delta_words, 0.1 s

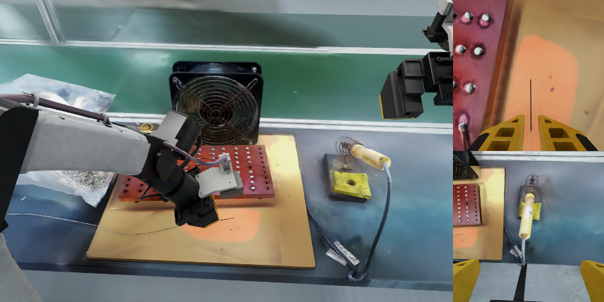R 276 259 336, 2 88 47, 100 0 -2, 93. L -28 531 358, 50 86 10, 21 0 -98, 12. Camera 573, 0 71 71, 100 0 0

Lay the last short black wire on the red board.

R right 0 open 1 L left 8 down 18 away 1 tipaway 0 close 1
